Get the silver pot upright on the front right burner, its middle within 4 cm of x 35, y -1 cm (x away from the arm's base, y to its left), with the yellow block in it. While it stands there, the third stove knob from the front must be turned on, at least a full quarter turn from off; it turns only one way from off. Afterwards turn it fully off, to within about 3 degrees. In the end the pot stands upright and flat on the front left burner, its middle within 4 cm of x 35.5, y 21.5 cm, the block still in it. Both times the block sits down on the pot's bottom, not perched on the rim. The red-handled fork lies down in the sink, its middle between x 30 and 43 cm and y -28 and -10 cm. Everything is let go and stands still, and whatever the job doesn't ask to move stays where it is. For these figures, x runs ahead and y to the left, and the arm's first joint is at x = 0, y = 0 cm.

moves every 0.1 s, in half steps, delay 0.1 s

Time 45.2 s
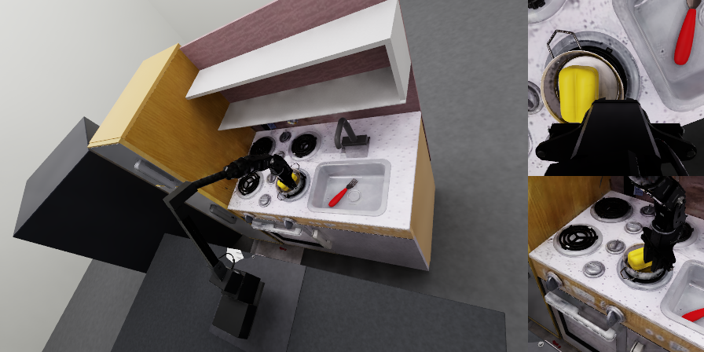C544 R422669371493599507437490577021

R504504501
R504506501
R504506501
R502504498
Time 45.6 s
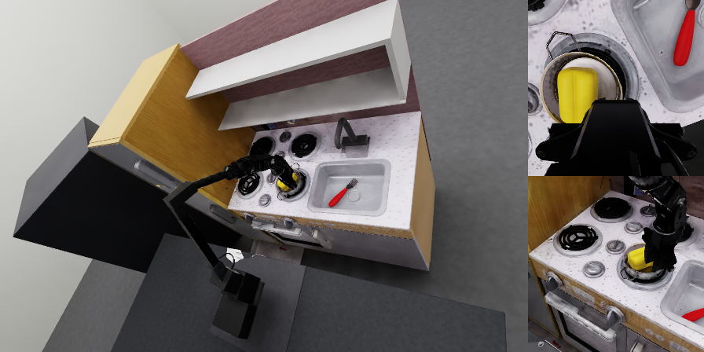C544 R422669371493599508437489577021

hold
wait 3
R504512499500498498500
R508524500
R504530499
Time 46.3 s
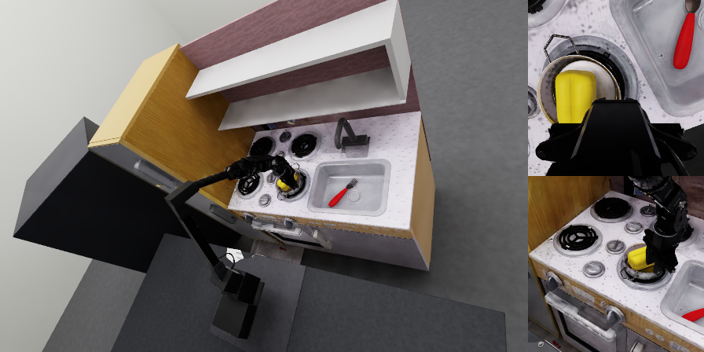C544 R423671371494599509437489577021

R500532498
R500526500
R498520502
R498512502500500502479
